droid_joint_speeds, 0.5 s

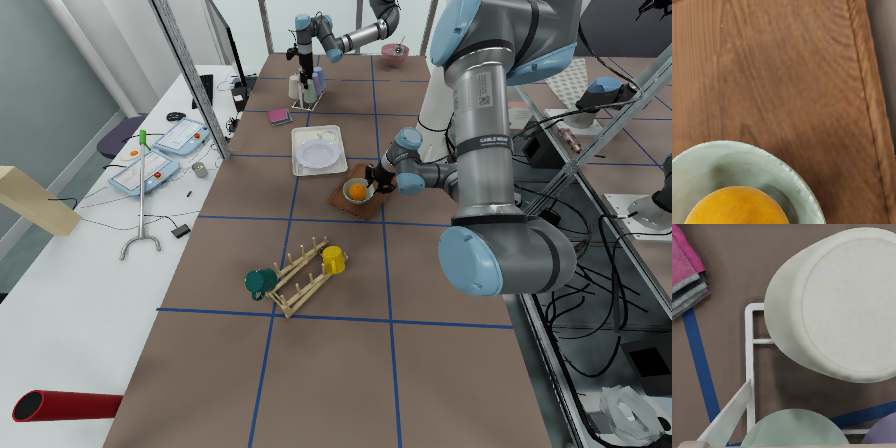R joints 61 -70 90 -83 128 53, 594 -465 138, 0 1 -100, -25 -97 -1, 71. L joints -13 -76 -128 -126 -86 48, 258 313 124, 25 -22 -94, -72 61 -33, 33. Camera 377 1048 914, 2 -57 -82, -100 -3 -1

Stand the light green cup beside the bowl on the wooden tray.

[0.01, 0.00, 0.03, -0.03, 0.00, -0.01, 0.74, 0.00, 0.00, 0.00, 0.00, 0.00, 0.00, 0.63]
